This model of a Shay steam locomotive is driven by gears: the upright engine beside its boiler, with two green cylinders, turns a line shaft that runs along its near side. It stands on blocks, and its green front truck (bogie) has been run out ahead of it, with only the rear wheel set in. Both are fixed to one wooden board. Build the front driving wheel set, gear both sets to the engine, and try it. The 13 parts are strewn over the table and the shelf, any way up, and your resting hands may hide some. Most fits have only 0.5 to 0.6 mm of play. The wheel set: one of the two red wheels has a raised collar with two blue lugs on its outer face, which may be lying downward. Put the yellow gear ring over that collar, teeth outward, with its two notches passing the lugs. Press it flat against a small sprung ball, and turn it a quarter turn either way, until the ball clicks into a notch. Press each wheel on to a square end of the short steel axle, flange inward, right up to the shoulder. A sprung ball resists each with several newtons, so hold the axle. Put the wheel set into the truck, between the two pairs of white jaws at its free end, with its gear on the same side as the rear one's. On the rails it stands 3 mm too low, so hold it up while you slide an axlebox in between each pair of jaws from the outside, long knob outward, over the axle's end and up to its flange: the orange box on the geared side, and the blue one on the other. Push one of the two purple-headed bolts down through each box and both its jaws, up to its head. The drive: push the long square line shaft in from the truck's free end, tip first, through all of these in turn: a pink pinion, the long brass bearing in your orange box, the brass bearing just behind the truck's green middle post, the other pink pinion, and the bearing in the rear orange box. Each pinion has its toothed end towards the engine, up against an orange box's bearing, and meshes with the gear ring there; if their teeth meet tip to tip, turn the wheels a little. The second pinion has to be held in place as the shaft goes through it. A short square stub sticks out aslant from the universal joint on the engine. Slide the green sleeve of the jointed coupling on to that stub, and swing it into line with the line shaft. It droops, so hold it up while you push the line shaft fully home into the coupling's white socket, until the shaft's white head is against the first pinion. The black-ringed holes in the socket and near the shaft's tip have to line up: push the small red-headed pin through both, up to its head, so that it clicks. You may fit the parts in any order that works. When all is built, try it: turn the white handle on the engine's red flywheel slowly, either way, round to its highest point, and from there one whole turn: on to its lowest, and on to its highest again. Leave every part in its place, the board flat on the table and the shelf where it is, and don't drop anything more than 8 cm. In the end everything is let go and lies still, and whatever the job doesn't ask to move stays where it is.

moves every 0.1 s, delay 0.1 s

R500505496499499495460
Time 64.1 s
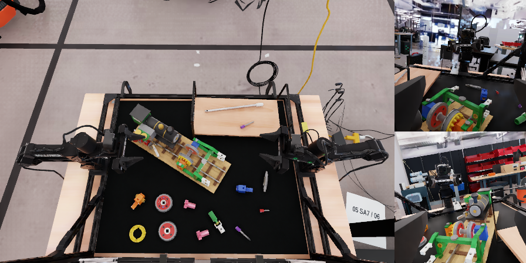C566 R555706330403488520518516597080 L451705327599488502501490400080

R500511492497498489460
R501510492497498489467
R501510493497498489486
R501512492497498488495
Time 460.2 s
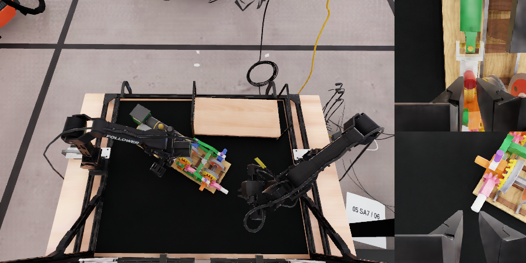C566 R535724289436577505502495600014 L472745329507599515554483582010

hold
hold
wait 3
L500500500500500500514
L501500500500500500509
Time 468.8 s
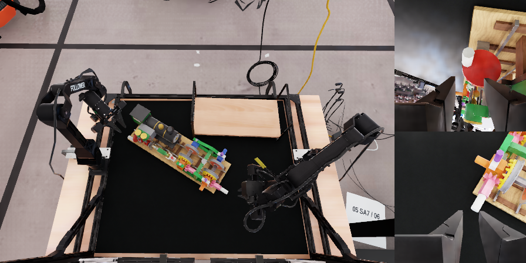C566 R535724289436577505502495600014 L417741360558566453553513584024

L501506499
L501506499498500499500
L501505500
L501505499
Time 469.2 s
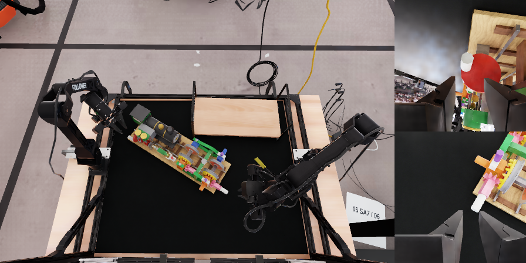C566 R535724289436577505502495600014 L417743360559564451553515584024

L500505499
L500503499
hold
hold
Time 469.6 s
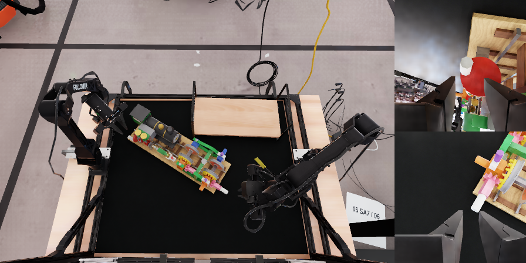C566 R535724289436577505502495600014 L417744359559564451553515584024

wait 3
L502503498
L505505496
L506505495
L505505496
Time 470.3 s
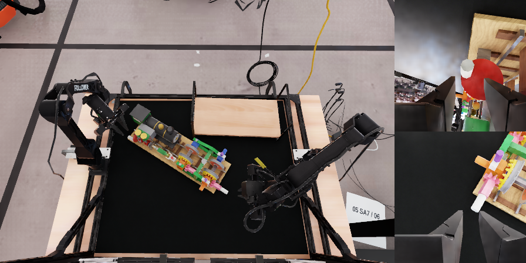C566 R535724289436577505502495600014 L419746358559564451553515583024

L504503497
L503503497
L503503497
L504504497
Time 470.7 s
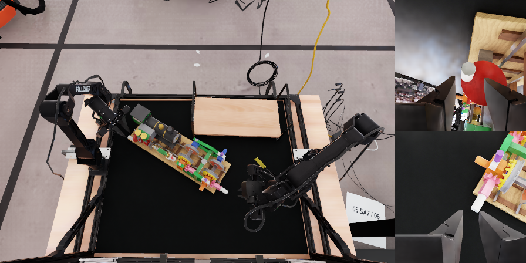C566 R535724289436577505502495600014 L420747357559564451553515583024

L504503498
L503503497
L503503497
L503503498
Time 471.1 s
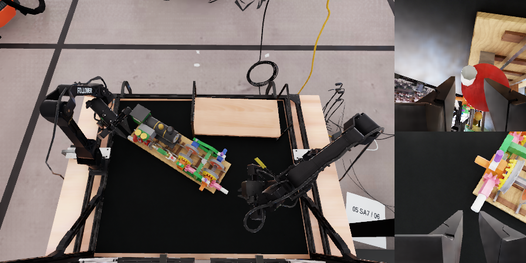C566 R535724289436577505502495600014 L421748356559564451553515583024

L502502499
L502502498
L503503498
L503503498
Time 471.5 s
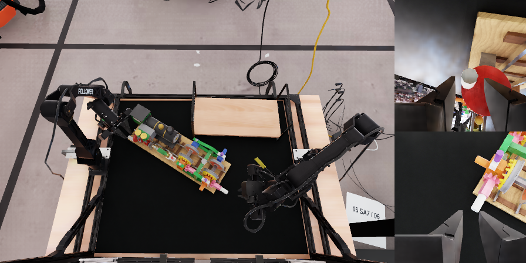C566 R535724289436577505502495600014 L422750355559565451553515583024

L503503497
L503503497
L503502498
hold
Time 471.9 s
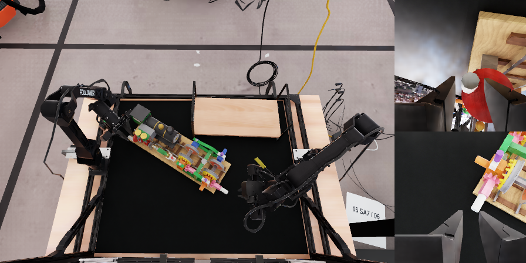C566 R535724289436577505502495600014 L423751354559565451553515583024

hold
L500500500500500499484
L500500500500500499484
L500499500499500500491
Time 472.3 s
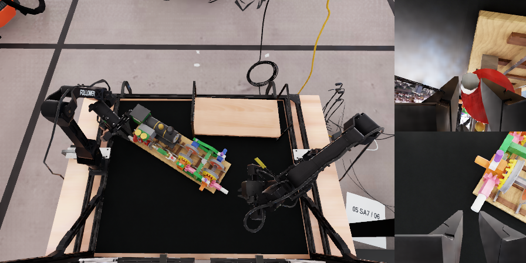C566 R535724289436577505502495600014 L424751354559564451553515584015

L500499500500500500495
L500500500500500500495
L500500500500500500495
hold
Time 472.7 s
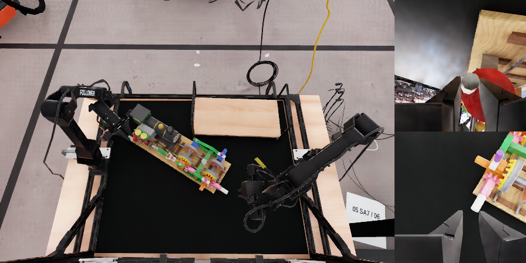C566 R535724289436577505502495600014 L424751354559564451553515584015

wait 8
L500499500
L500497500501500499490
L500496500502500498490
L500495501504500498490
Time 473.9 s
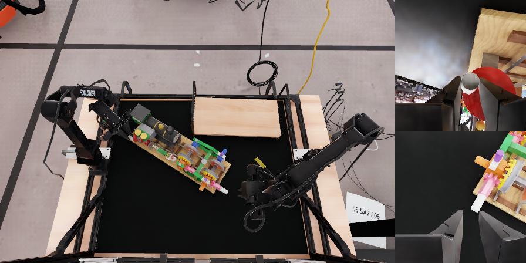C566 R535724289436577505502495600014 L424750354559564451553514584015

L500494501504500497504
L501494502505500497490
L501495502505500497495
L502495502506500496495
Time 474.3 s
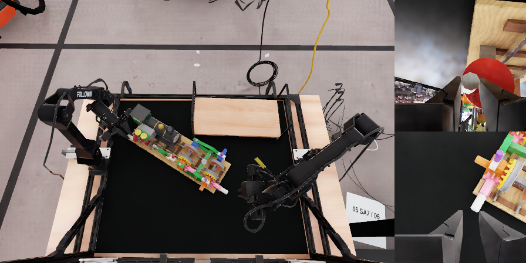C566 R535724289436577505502495600014 L424748354562565455553507584015

L502495502506500496495
L502495503506500496490
L502496504507500496490
L502496504507500496490
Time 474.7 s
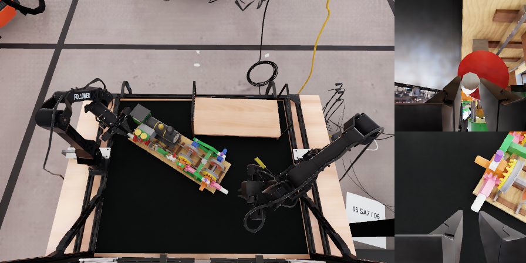C566 R535724289436577505502495600014 L425746355565565460554498584015

L503497504507500496504
L503497505506500496500
L503498504506500496490
L503498504506500495490
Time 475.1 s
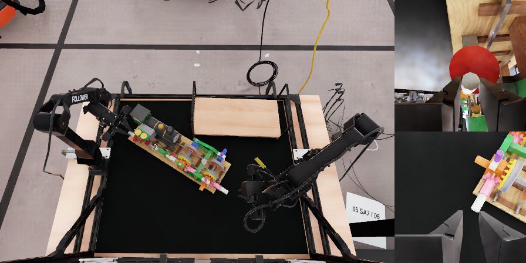C566 R535724289436577505502495600014 L426745357569564466553488584015

L503499505507500496490
L503500505506500496490
L503500505506500496490
L502501505505500497490
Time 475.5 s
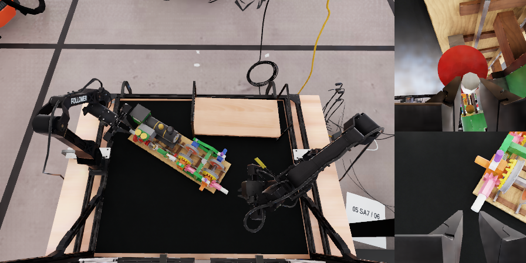C566 R535724289436577505502495600014 L427745359573563472552477582015

L503501504504500497490
L503502504504500498490
L502503504504500498490
L502503504503500498490
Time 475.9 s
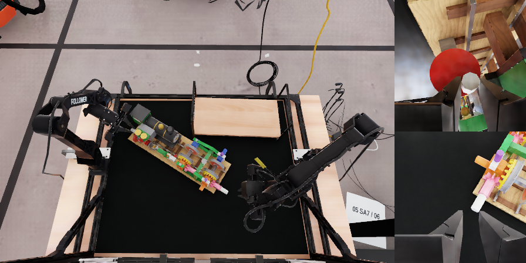C566 R535724289436577505502495600014 L428745361575561475551470580015

L502503504502500498504
L502504503
L502505503501500499490
L502505502
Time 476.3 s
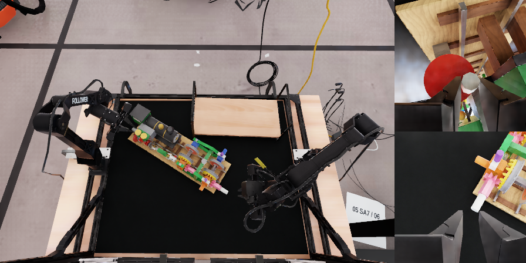C566 R535724289436577505502495600014 L429746362576560477551467580015

L501505501500500500504
L501505501
L501506501499500501490
L500504500
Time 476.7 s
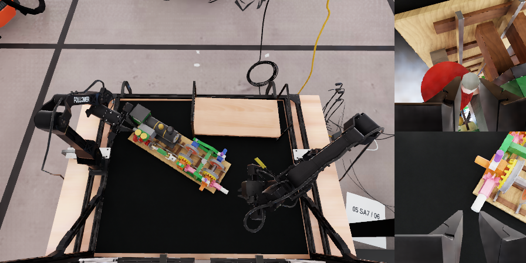C566 R535724289436577505502495600014 L430749363576560477551466579015

L500504499498500502504
L500504501498500502500
L500504501498500501490
L499504499498500501490
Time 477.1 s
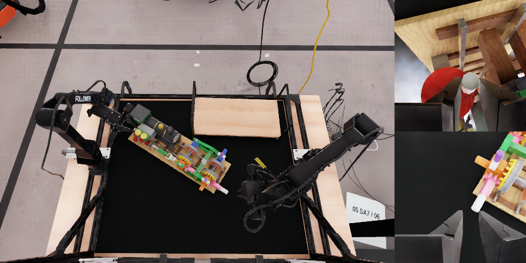C566 R535724289436577505502495600014 L430750364575562475551470580015

L499504499497500502490
L499503499497500502504
L499504499497500502500
L499505499496500503490
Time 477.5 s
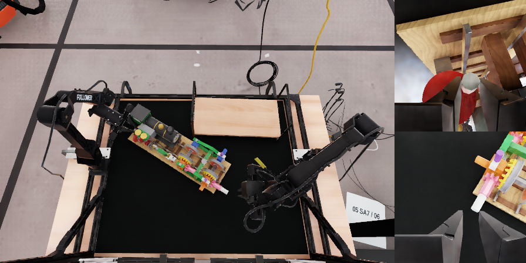C566 R535724289436577505502495600014 L430751363574562474552473581015

L499504499497500502490
L499503498497500502490
L498504497495500503504
L499503498496500503500
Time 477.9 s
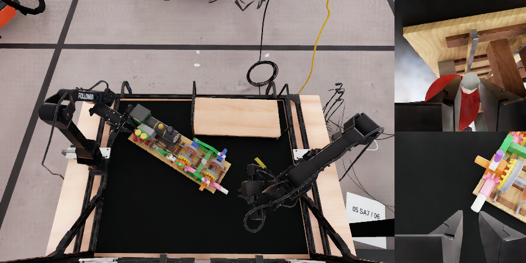C566 R535724289436577505502495600014 L429753363572563470553480583015

L500501500499500501490
hold
L500500499500500500504
L499500499
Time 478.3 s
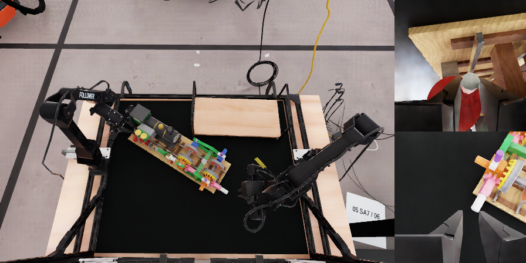C566 R535724289436577505502495600014 L429753362571563469553482583015

L499502498497500502490
L498504497495499503490
L497504496493500504504
L497503496493500504500
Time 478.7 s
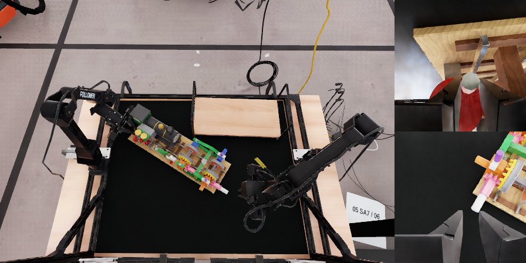C566 R535724289436577505502495600014 L428754361569564466553488584015

L497503496493500504490
L497503496494500505490
L497502495494500505504
L496501495494500504490
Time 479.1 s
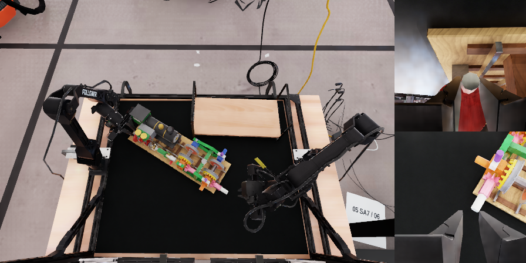C566 R535724289436577505502495600014 L427755360565565460554498584015

L496501494494500504495
L497500494494500504495
L497499495494500503495
L496499495495500503490
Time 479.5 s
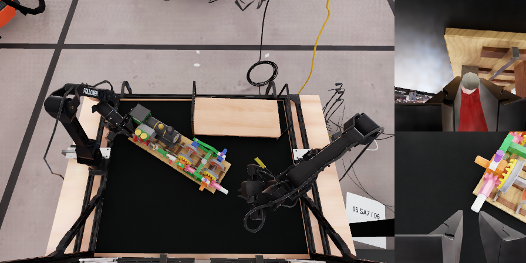C566 R535724289436577505502495600014 L426755358562564455553508584015

L497498495496500503490
L497498495496500503504
L497497495497500502500
L497496496497500502490
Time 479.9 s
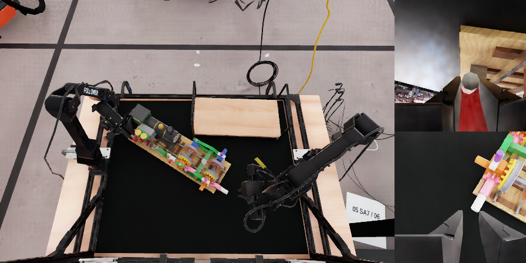C566 R535724289436577505502495600014 L425755356560564452553514584015

L497496496
L498496497499500501504
L498495497
L498495498500500500490
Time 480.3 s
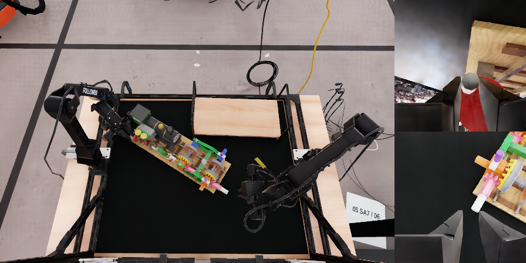C566 R535724289436577505502495600014 L424753355558564450553517583015

L498495498
L499494498502500499504
L499494498502500498500
L500494500503500498490
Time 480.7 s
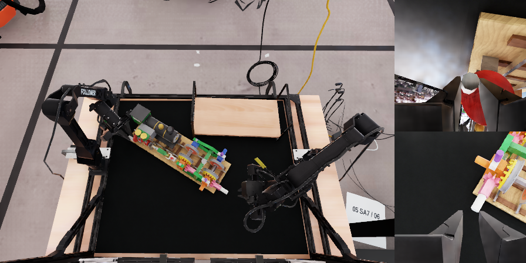C566 R535724289436577505502495600014 L424751354559564451553515583015

L500494500503500498490
L500494500504500498490
L501494501505500497504
L501495502505500497500
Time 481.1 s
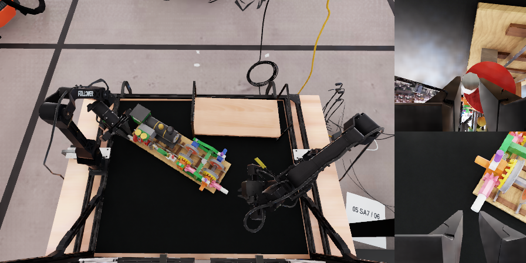C566 R535724289436577505502495600014 L424749354561564454553510584015

L501495502505500496490
L501495503506500496490
L502495503507500496504
L502495503506500496500
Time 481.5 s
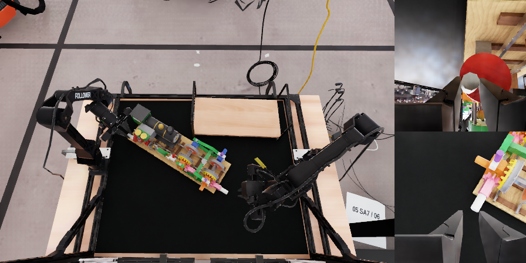C566 R535724289436577505502495600014 L424746355565564459554500584015

L502496504506500496490
L503497504507500496490
L503498504507500496504
L503498505506500496500
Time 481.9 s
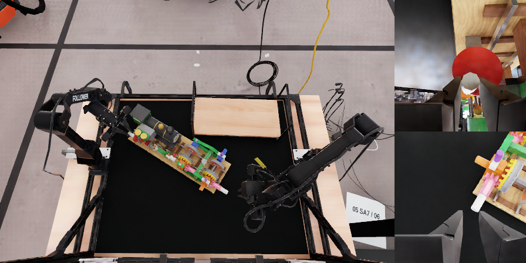C566 R535724289436577505502495600014 L425745357568564465553489584015

L502499502504500497490
L502499502504500498490
L502499503504500497490
L501499502503500498490
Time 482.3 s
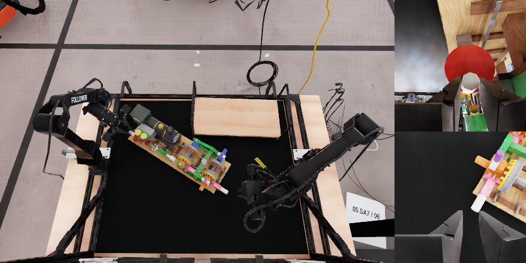C566 R535724289436577505502495600014 L426745358571563469553482583015

L501500502503500498490
L502500503503500498490
L502500502503500498490
L501500501
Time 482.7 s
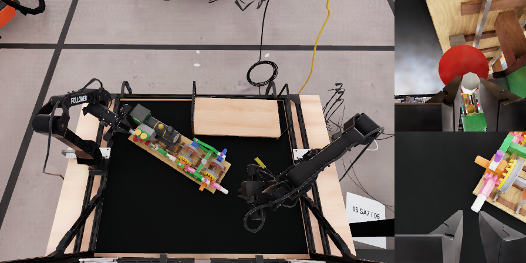C566 R535724289436577505502495600014 L427745359572563471552477582015

hold
hold
hold
hold
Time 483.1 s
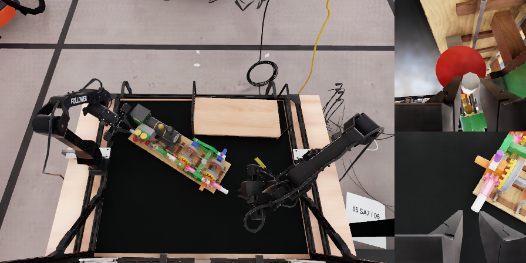C566 R535724289436577505502495600014 L427745359573562472552476582015

L500500500500500500514
L500500500500500500510
L500500500500500500508
hold
hold
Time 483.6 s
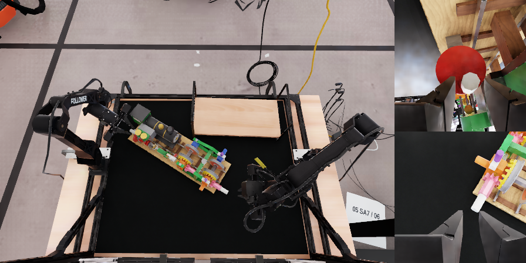C566 R535724289436577505502495600014 L427745359573562472552476582025

hold
L496496501
L492492503
L490490505
L490490504
L492488503
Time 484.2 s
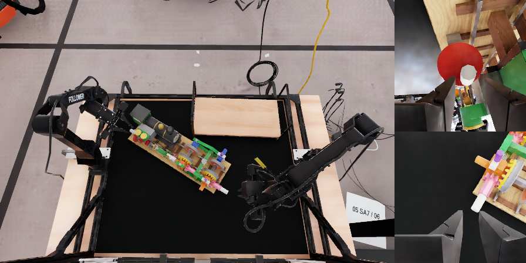C566 R535724289436577505502495600014 L424742361573562472552476582025

L494487502
L495486501
L495486502
L495486502
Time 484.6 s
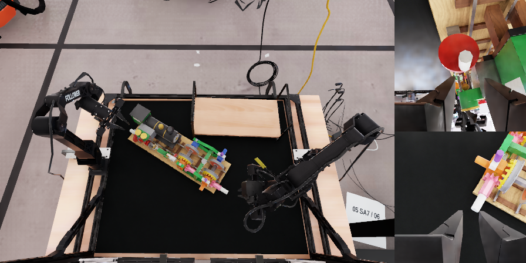C566 R535724289436577505502495600014 L422736362573562472552476582025

L495486502
L496488502
L498488500
L499486500
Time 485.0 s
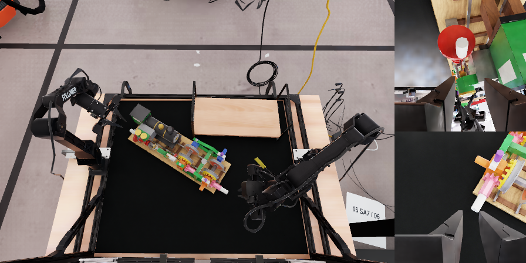C566 R535724289436577505502495600014 L420731362573562472552476582025

L499485500
L499485500
L500485499
L500490499
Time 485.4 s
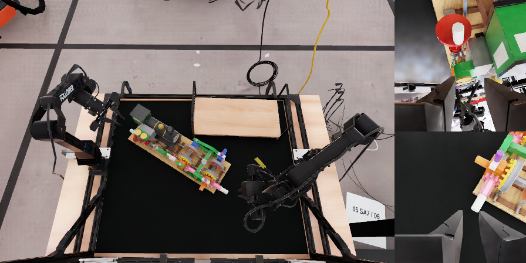C566 R535724289436577505502495600014 L420725363573562472552476582025

L500496500
hold
hold
hold
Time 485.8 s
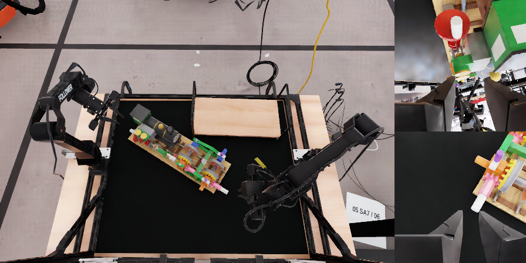C566 R535724289436577505502495600014 L420724363573562472552475582025

hold
hold
hold
hold
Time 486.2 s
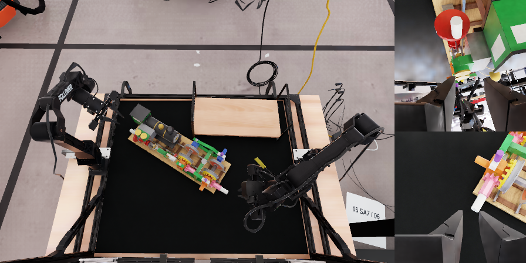C566 R535724289436577505502495600014 L420724363573562472552475582025

hold
hold
hold
hold
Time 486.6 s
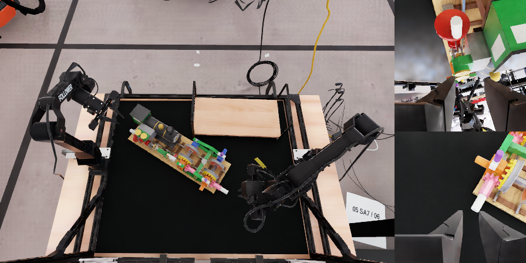C566 R535724289436577505502495600014 L420724363573562472552475582025

hold
hold
hold
hold
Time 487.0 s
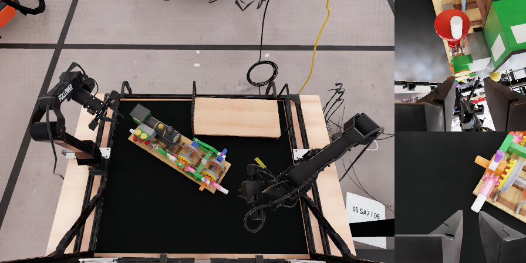C566 R535724289436577505502495600014 L420724363573562472552475582025

done
